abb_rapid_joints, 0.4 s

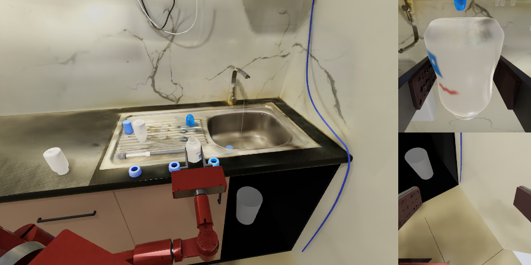R joints 79 -103 -67 -121 13 63 -30, 415 -361 -113, 74 -2 -67, -1 -100 2, 94. L joints -99 -104 147 -76 98 89 92, 584 252 86, 85 51 14, -51 86 -1, 48. Torso joints 589. Base. Head 23 34. Camera 101 21 529, 76 33 -56, 39 -92 -1
T_ROB_R: MoveAbsJ [79.4,-103.2,-67.1,-121.0,13.0,62.8,-29.7], vmax, fine, tool0;
T_ROB_R: g_MoveTo 94.0;
T_ROB_L: MoveAbsJ [-99.0,-104.1,147.2,-75.5,98.2,88.8,91.6], vmax, fine, tool0;
T_ROB_L: g_MoveTo 48.3;
Set_torso [589.1];
Set_base [0.0,0.0,0.0];
Set_head [22.8,34.3];

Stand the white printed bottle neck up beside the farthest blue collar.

T_ROB_L: MoveAbsJ [-98.6,-104.1,146.7,-71.0,98.7,89.0,86.9], vmax, fine, tool0;
T_ROB_L: g_MoveTo 36.1;
